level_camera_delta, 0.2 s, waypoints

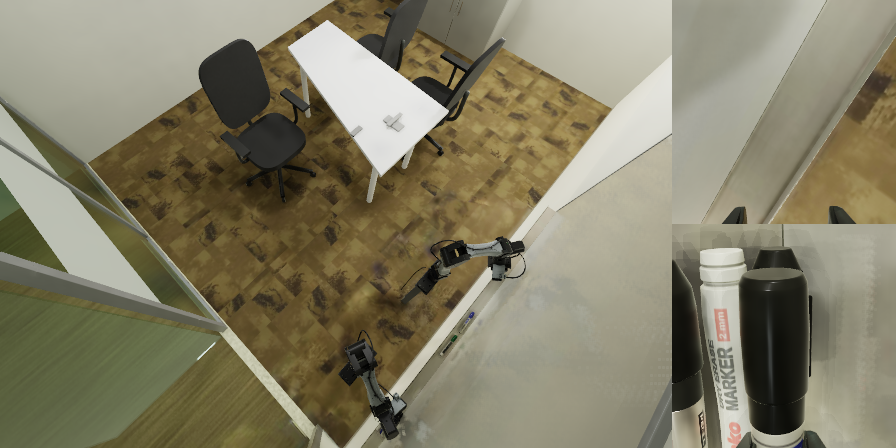R 259 1691 -259, 39 86 -33, 62 -51 -60, 15. L 831 1572 412, 31 88 -36, -90 39 19, 27. Camera 1735, 0 92 40, 100 0 0

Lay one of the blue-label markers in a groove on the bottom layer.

R504507497499500499495 L500500500500500500501
